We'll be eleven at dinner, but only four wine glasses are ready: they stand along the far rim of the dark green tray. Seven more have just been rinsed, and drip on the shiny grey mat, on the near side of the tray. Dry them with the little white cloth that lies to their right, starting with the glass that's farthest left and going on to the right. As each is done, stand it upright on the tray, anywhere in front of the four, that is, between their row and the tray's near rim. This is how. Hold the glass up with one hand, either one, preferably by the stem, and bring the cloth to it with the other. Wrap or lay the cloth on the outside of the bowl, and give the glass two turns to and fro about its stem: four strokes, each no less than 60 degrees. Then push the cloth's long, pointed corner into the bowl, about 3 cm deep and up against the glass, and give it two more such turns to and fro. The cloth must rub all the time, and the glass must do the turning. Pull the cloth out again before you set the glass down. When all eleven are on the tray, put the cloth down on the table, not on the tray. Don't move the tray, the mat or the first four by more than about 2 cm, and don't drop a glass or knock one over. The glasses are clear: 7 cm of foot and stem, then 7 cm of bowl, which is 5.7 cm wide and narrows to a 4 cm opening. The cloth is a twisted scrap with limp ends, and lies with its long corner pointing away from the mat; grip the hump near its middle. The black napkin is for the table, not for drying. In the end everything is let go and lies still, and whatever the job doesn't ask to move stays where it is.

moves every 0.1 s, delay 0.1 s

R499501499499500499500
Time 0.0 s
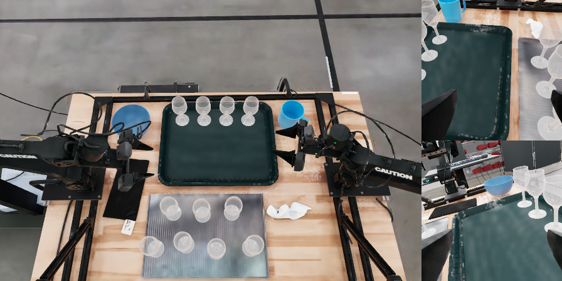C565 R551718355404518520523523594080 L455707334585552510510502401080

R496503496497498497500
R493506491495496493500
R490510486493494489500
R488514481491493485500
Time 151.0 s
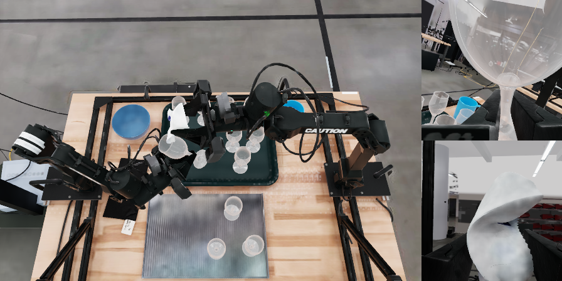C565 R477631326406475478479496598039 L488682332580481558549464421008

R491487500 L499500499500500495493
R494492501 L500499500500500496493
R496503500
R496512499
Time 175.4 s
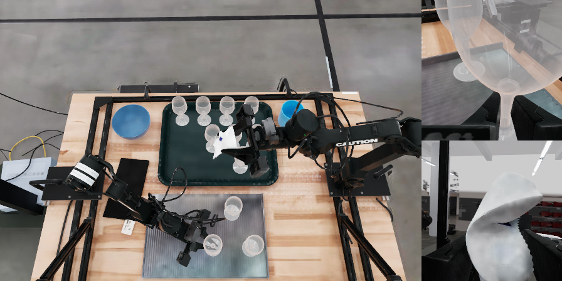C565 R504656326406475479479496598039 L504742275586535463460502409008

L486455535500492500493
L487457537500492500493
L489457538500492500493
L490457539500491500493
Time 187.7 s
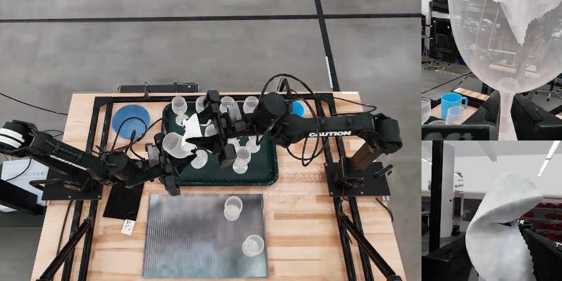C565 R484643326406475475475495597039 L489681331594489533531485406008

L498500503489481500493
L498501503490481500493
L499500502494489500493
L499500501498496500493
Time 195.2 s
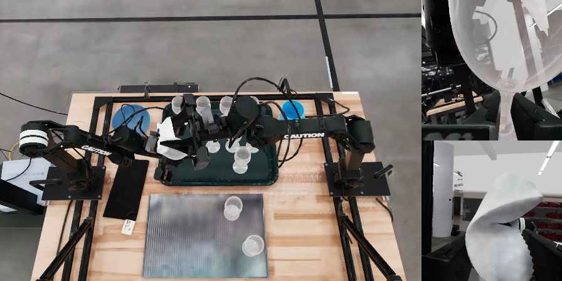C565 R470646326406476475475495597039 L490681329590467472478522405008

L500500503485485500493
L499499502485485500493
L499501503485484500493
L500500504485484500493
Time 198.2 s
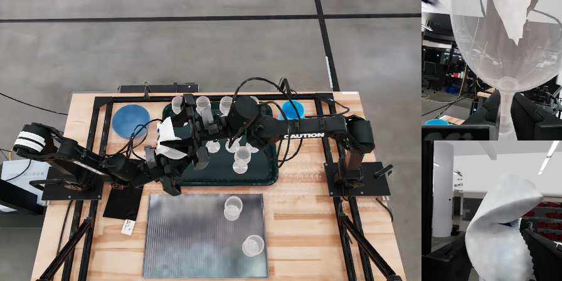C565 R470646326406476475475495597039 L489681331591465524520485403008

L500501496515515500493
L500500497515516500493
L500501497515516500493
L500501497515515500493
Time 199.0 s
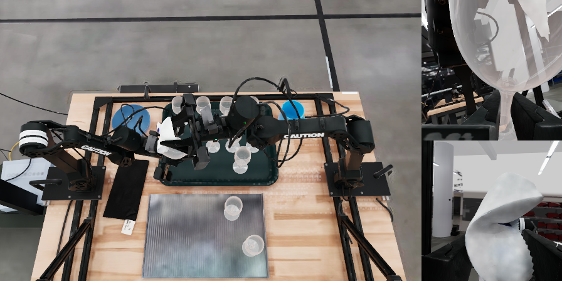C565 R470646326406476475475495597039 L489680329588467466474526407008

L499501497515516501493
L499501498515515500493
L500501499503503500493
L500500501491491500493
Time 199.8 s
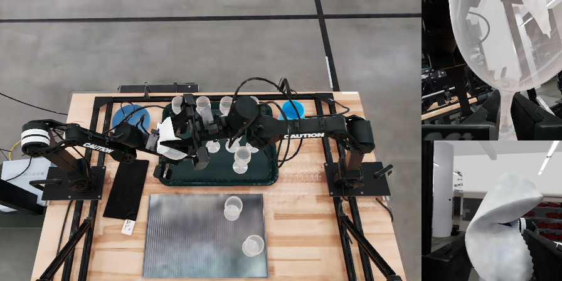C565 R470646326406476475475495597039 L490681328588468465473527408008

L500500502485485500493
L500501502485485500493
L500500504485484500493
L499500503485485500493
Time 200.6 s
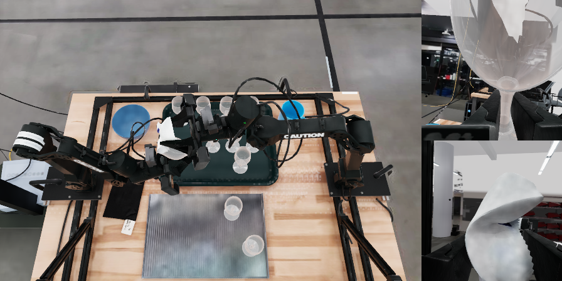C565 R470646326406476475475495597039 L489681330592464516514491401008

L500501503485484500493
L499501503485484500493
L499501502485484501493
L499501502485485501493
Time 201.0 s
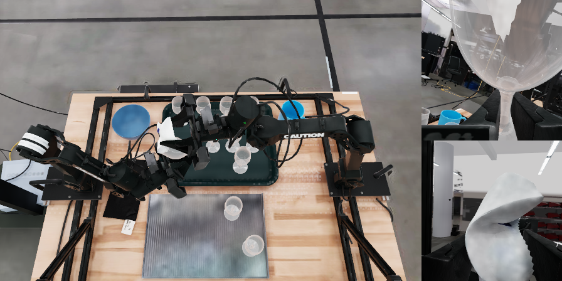C565 R470646326406476475475495597039 L489681331584471546537469412008

L499501501491491500493
L500501500497497500493
hold
hold
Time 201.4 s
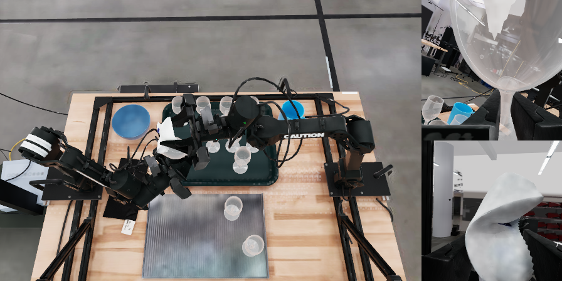C565 R470646326406476475475495597039 L488681332578476557546460421008

hold
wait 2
R504478500
R508456499
R521446499
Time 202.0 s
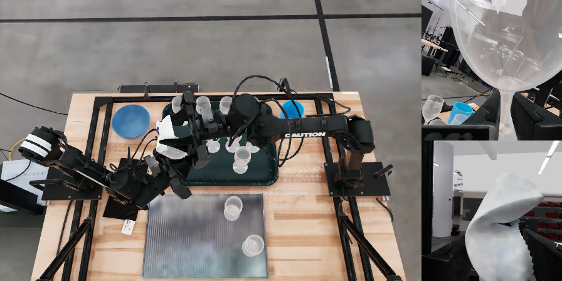C565 R470641326406476475475495597039 L488682332578476557546461421008

R530451499
R520474500
R507491500
R499502500
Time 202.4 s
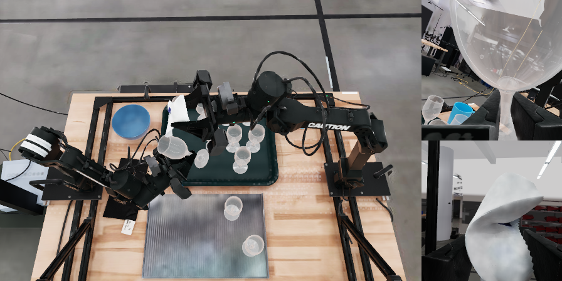C565 R479624326406475475476495597039 L488682332578476557546461420008

R499502500
hold
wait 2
L506506501501501502493
L521523504505502509493
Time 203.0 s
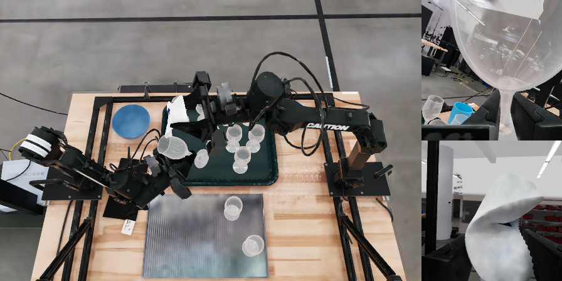C565 R478625326406475475476495597039 L488682332578476557546461420008

L538548509509503519493
L548574516510505527493
L546594525507506532493
L536607532503506534493
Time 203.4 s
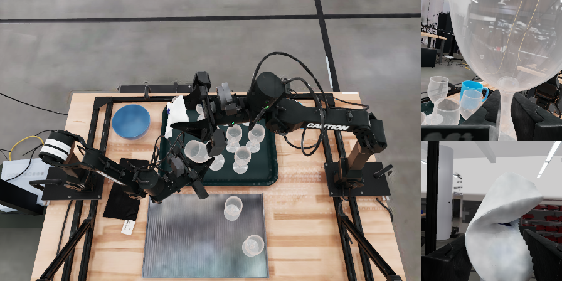C565 R478625326406475475476495597039 L503704337586494551550484415008

L521606532498505533493
L508589529495504527493
L501557519496502517493
L499523507498501506493
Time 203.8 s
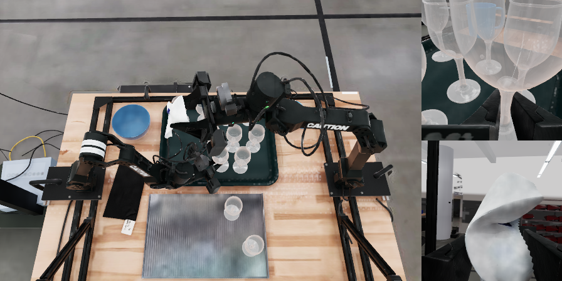C565 R478625326406476475476495597039 L509743349583532545547501412008

L500505501
hold
hold
hold
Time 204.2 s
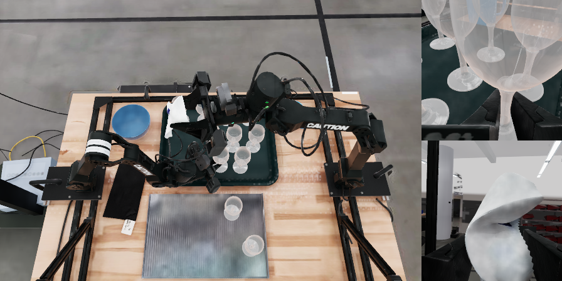C565 R478625326406476475476495597039 L509746350583535544547501412008

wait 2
L500505500
L499510500
L500510500
L499508501
L500504500
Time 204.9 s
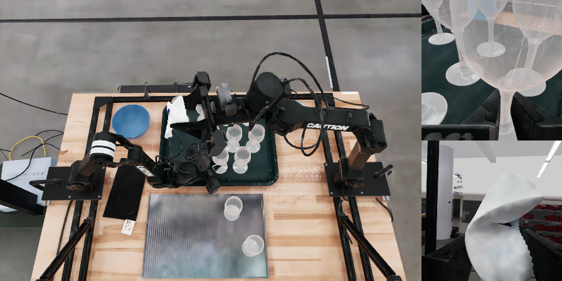C565 R478625326406476475476495597039 L509749350583535544547501412008

L500504500
L500502500500500500533
L501500500500500500533
L500500501500499501526
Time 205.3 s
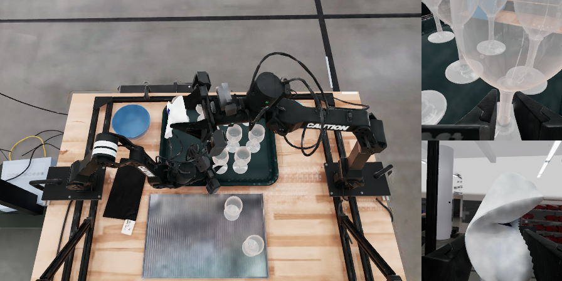C565 R478625326406476475476495597039 L509750350583534544547501412013

L500500500500500501508
hold
hold
hold
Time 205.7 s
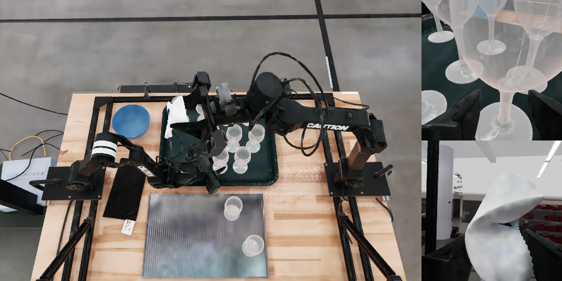C565 R478625326406476475476495597039 L509750350583535544547501412040

hold
L493495496
L485491492
L473483485
L464477481
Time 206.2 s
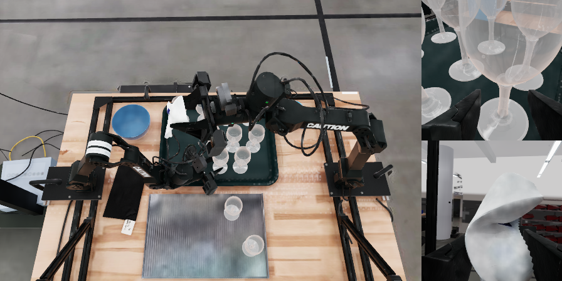C565 R478625326406476475476495597039 L505747348583535544547502412040

L470480483500508500500
L480488488500516500500
L486490491501520500500
L486489490501520500500
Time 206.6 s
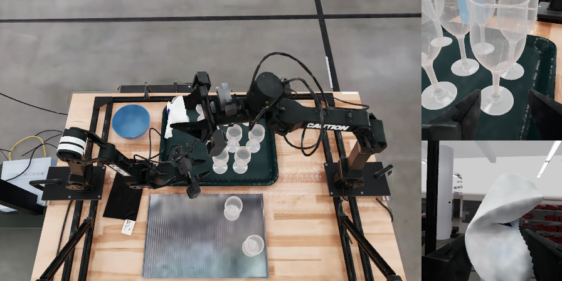C565 R478625326406476475476495597039 L495740342588535533534501406040

L485490490501521500500
L485491490501521500500
L492494493501513500500
L498498498500504500500
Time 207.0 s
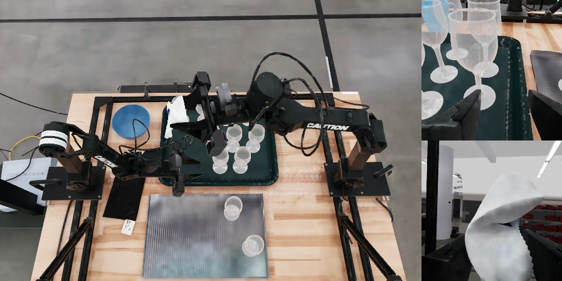C565 R478625326406476475476495597039 L490736338593535508508502400040

hold
hold
hold
hold
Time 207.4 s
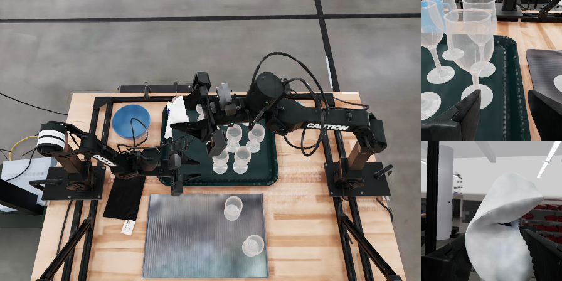C565 R478625326406476475476495597039 L490735338594535507506502400040

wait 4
L509503483500505500500
L527511444500515500500
L535520409500523500500
L525520418500520500500
L510511459500510500500
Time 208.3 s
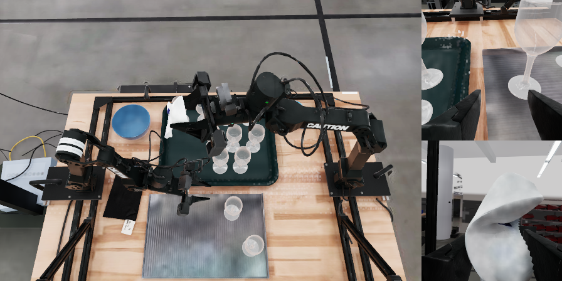C565 R478625326406476475476495597039 L500741314593535487485501401040

L502503492
hold
hold
hold
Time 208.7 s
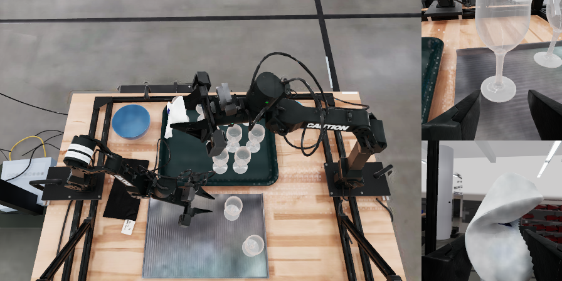C565 R478625326406476475476495597039 L501743308592535482480501402040

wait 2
R501501500
R503504500
R507510500
R512515499
R515520500
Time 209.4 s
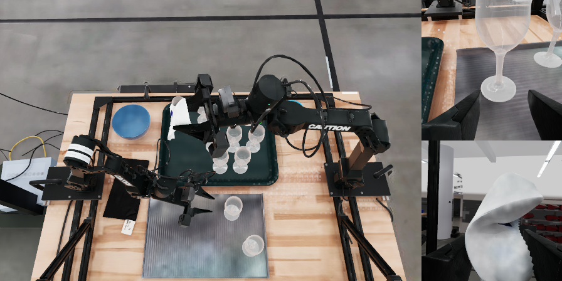C565 R480628326406476475475495597039 L501743308592535482480501402040

R518524500
R521528500
R524531499
R526532499
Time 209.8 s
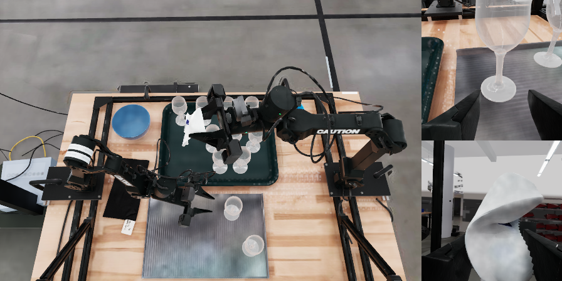C565 R488638326406476475475495597039 L501743308592535482480501402040

R527532498
R526531498
R524527498
R521524499
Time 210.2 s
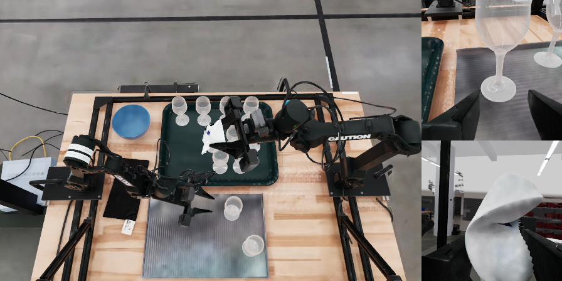C565 R499650326406475475476495597039 L501743308592535482480501402040

R517518500
R510512499
R504505500
hold
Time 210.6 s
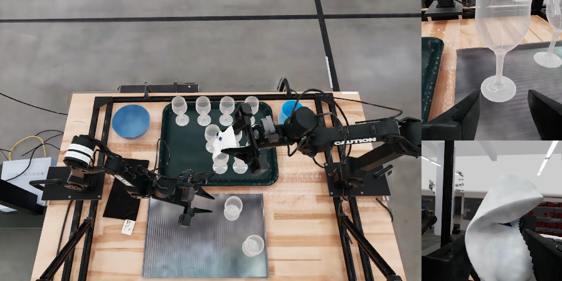C565 R504656326406475475476495597039 L501743308592535482480501402040

hold
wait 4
L506502499
L511504498
L514505497
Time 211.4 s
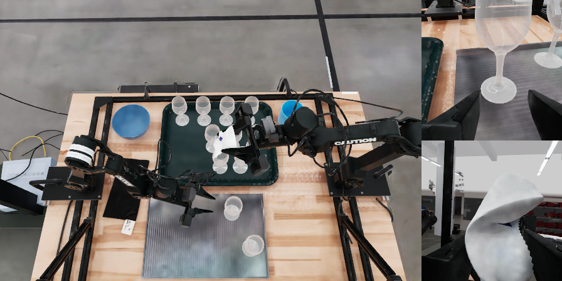C565 R504656326406475475476495597039 L502743308592535482480501402040

L514505497
L514505497
L512505498
L512504497
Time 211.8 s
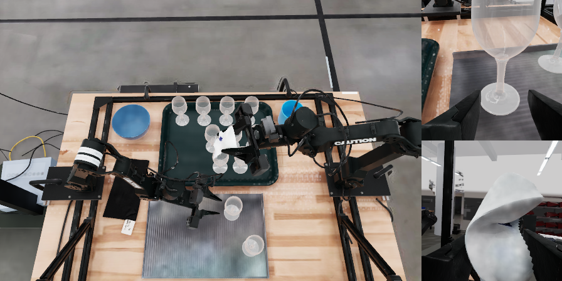C565 R504656326406475475475495597039 L508745307592535482480501402040

L513504498
L514505497
L514505498
L514505498
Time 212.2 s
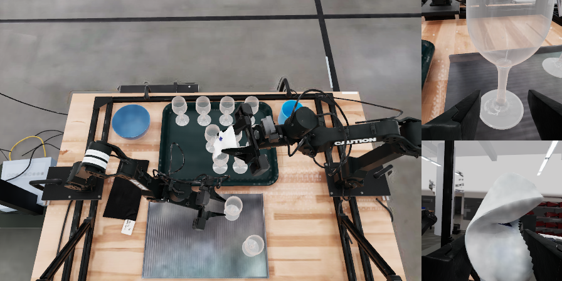C565 R504656326406475475475495597039 L512747306592535482480501402040

L512504497
L512505497501500500490
L513504497501500500490
L509503498500500500493
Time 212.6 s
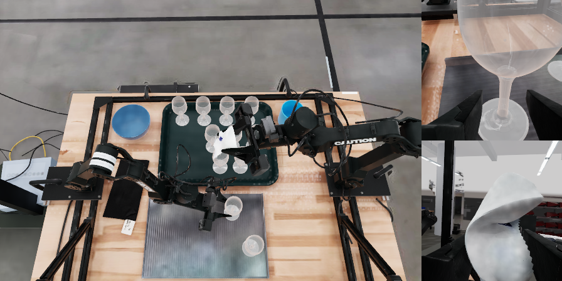C565 R504656326406475475475495597039 L518749305592535482480502402034

L505502499500500500493
L504503499500500500494
L504501499500500500472
L502501500500500500475
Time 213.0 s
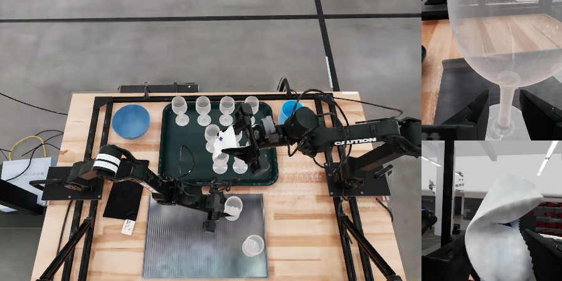C565 R504656326406475475475495597039 L521750305592535482480502402020

L500501500500500500486
L500500500500500500493
L500501501500500500493
L499500500500500500493
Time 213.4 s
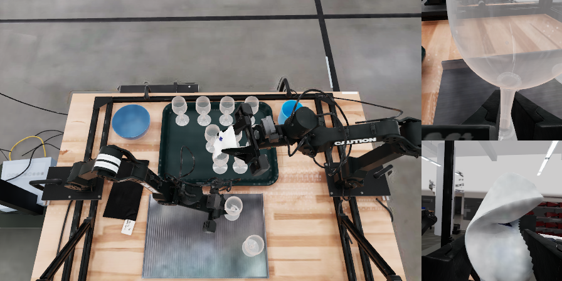C565 R504656326406475475475495597039 L521750305592534482480502402008

L495498501
L492496503
L485490507500499500493
L480483509500498500493
L472475513500497500493
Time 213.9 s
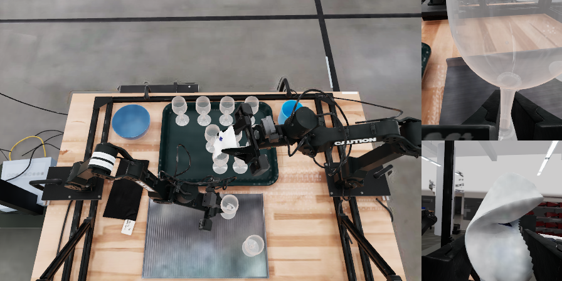C565 R504656326406475475475495597039 L518748306592535483481502402008

L468469515500497500493
L469464517500496500493
L472462517500496500493
L475460517500497500493
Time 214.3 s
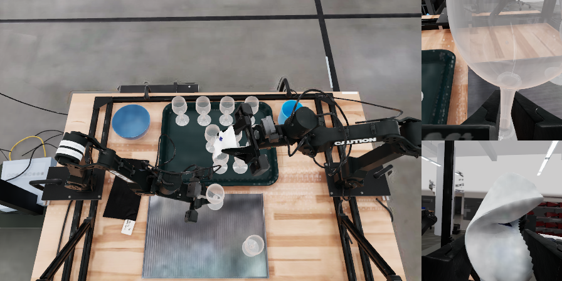C565 R504656326406475475475495597039 L506736311593535487485502401008

L478459517500497500493
L481456517500497500493
L483455516499497500493
L486453516500497500493
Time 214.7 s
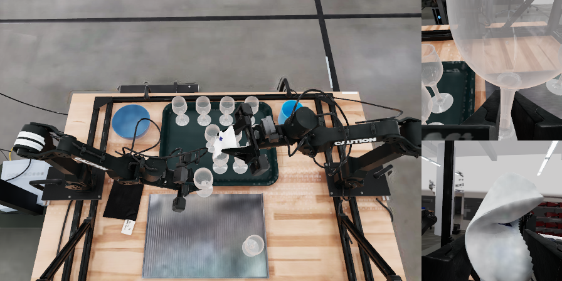C565 R504656326406475475475495597039 L497717319593535492491502400008

L488453516500496500493
L490451516500496499493
L491451515500497499493
L493451515500497500493
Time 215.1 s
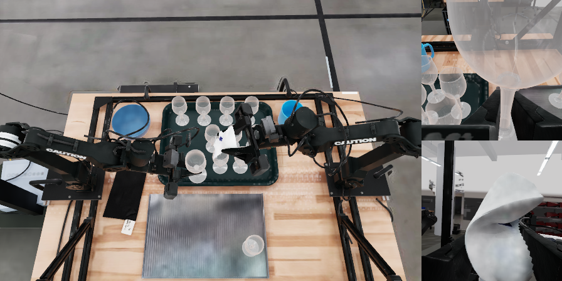C565 R504656326406475475475495597039 L492701324593535496495502400008

L494451515500497500493
L496470509
L499489503
hold
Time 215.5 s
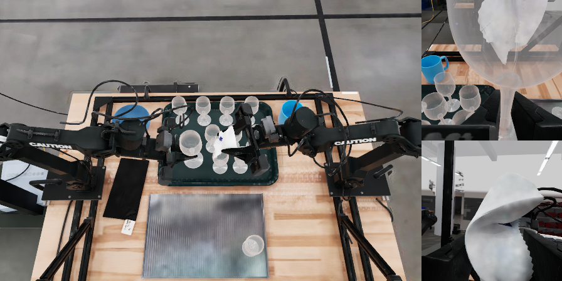C565 R504656326406475475475495597039 L490683330594535500499502400008

hold
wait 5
R495496500 L500499500499496497493
R490493500 L500499500497492494493
R488491501 L499500501497490493493
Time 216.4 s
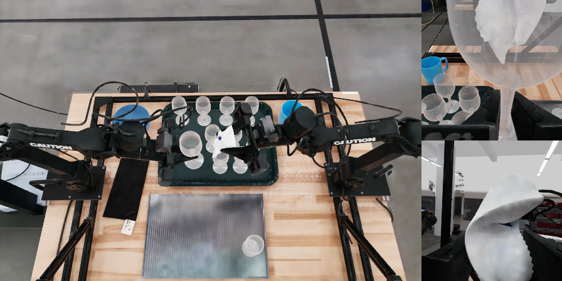C565 R503655326407475475475495597039 L490683330594533502502502400008

R492495501 L499500502497493495493
R492495501501499500500 L499500501498494496493
R489493501 L500500501498492495493
R487492501 L500500501497490493493
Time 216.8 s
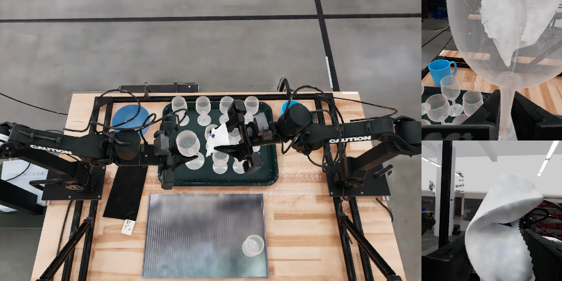C565 R499653326407475474475495597039 L490683330596526511512498401008

R491495500 L499500502498493495493
R492494501 L499502501498494496493
R490493501 L499501501497492495493
R488492501501499500500 L500501501497490493493
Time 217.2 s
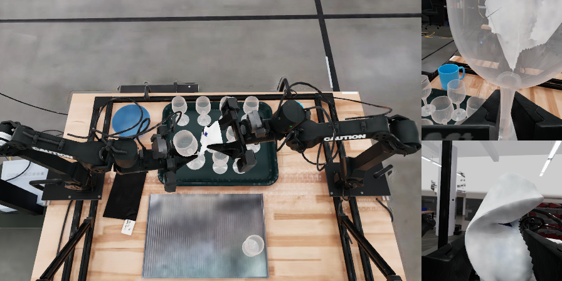C565 R495650326407475473474494596039 L490682330596518521522494403008

R491496500 L500500501498493495493
R492495501 L499500501498494496493
R491494501 L499500501498493496493
R490494502 L499501501498492495493
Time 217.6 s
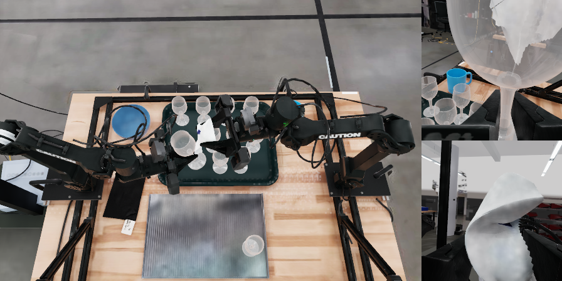C565 R491647326407475472473494596039 L490682331595512530532489406008

R491494500 L499501502498493495493
R494496501 L499501501498495497493
R494497500501499500500 L500501501498496497493
R494497500 L500500501499496497493
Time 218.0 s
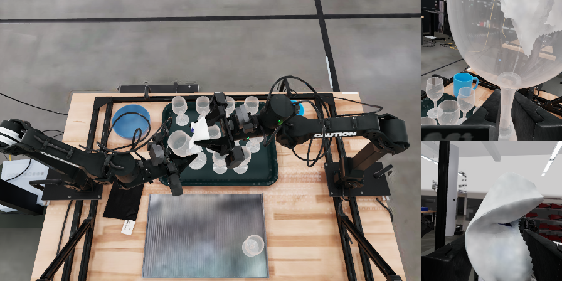C565 R489646326407475472473494596039 L490682331592507538538485409008

R494497501 L500500500499496497493
R495497501 L499501501499496497493
R495498501 L499501500499496497493
R496497500 L499501500499496498493
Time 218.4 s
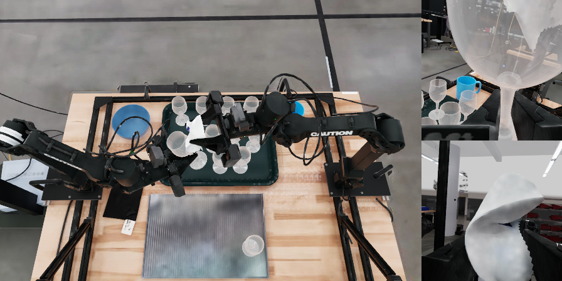C565 R486644326407475471472493596039 L489682331590503543543482411008

R496498500 L499501500499497498493
R496498500 L500501501499497498493
R497498501
R498499501 L499500501498493495493
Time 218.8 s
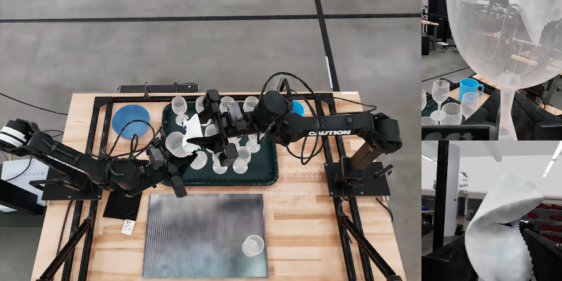C565 R485643326407476471472493596039 L489682331588501547546480414008

L498499501496487491493
L499500500501497494493
L500500499507511498493
L501501498511519500493
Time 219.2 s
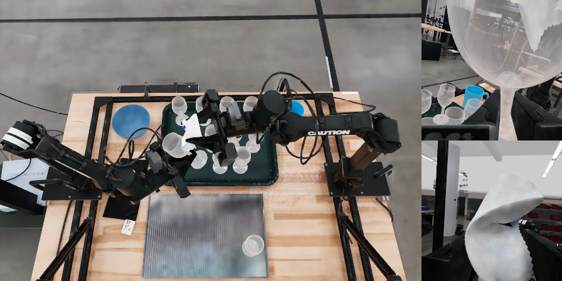C565 R484643326407476471472493596039 L489682332585494552549475417008

L501500497511519500493
L501499498511518500493
L500500497511518500493
L500500497511519500493
